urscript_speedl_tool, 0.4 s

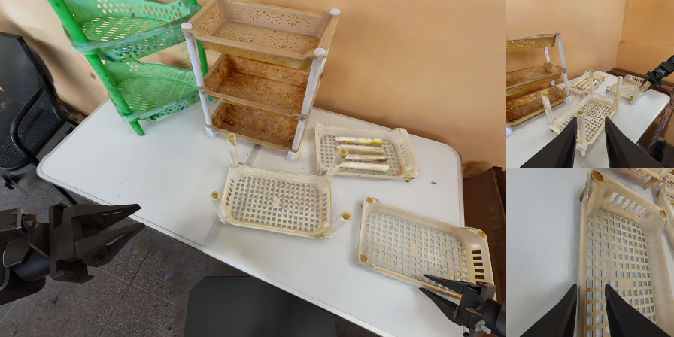R 383 555 26, -50 67 55, 28 -48 83, 28. L -179 325 103, 90 4 43, 43 0 -90, 28. Base. Camera 586, 0 87 50, 100 0 0

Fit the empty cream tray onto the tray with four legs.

speedl(in_tool([0.000, -0.001, 0.031, 0.00, 0.00, 0.00]), a=5) # right
rq_move(181) # right
speedl(in_tool([0.000, 0.000, 0.000, 0.00, 0.00, 0.00]), a=5) # left
rq_move(181) # left
set_base([0.000, 0.000, 0.000])
